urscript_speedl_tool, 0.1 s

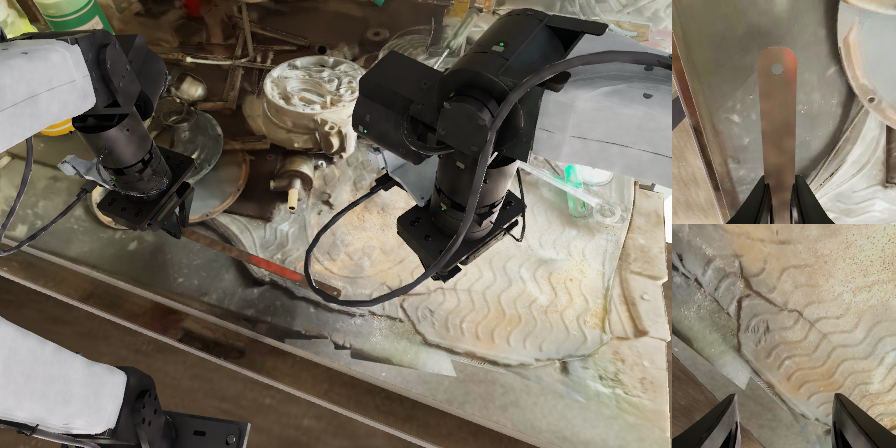R 86 447 237, 0 100 3, 81 -2 59, 46. L -242 494 318, 1 100 -4, 44 3 90, 13. Camera 576, -6 84 53, 100 7 0

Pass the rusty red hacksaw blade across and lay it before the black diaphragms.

speedl(in_tool([0.001, 0.001, -0.003, 0.00, 0.00, 0.00]), a=5) # right
rq_move(132) # right
speedl(in_tool([0.148, -0.056, 0.008, -0.01, -0.02, -0.27]), a=5) # left
rq_move(232) # left
